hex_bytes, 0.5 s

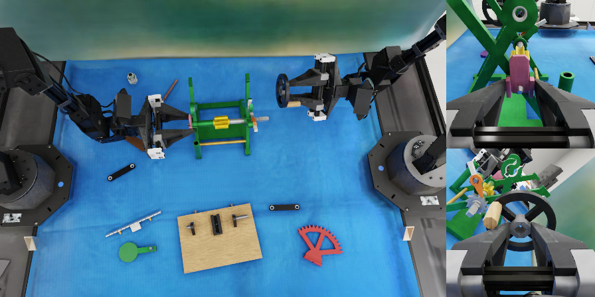R 157 633 389, -99 -8 -12, -2 -76 65, 22. L -84 681 326, 100 -1 8, 8 0 -100, 30. Camera 771, 0 93 36, 100 0 0

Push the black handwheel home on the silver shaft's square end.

7D96208AF86479682ADF2800800800800800800A4C
